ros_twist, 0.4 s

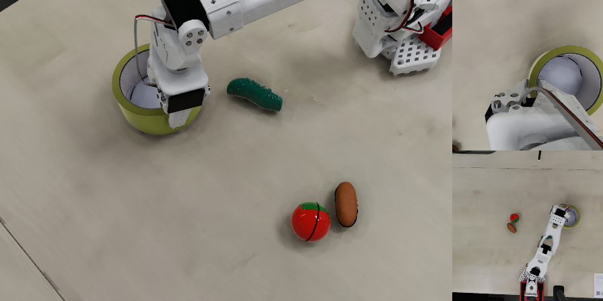R 272 -87 39, 17 -6 -98, -34 -94 0, 12. Camera 414 169 530, -29 -34 -89, -74 67 -2

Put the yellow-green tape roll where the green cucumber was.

twist: {linear: {x: -0.003, y: -0.006, z: -0.034}, angular: {x: -0.04, y: -0.09, z: 0.05}}
gripper: {position: 0.027}
